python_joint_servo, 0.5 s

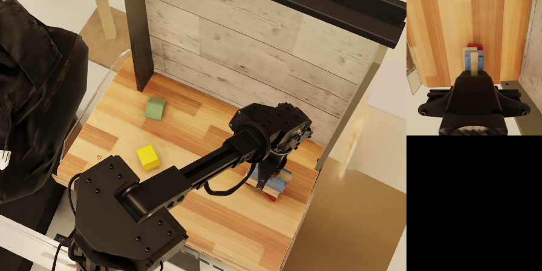R joints -24 16 15 1 59 -111, 305 -135 95, -1 0 -100, 100 -7 -1, 9. Camera 9 -160 886, 35 16 -92, 42 -91 0
arm.servo_j([-0.411, 0.284, 0.257, 0.011, 1.032, -1.933])
arm.gripper.move(0.009)

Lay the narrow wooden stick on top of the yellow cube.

arm.servo_j([-0.260, 0.155, 0.392, 0.015, 1.010, -1.840])
arm.gripper.move(0.000)
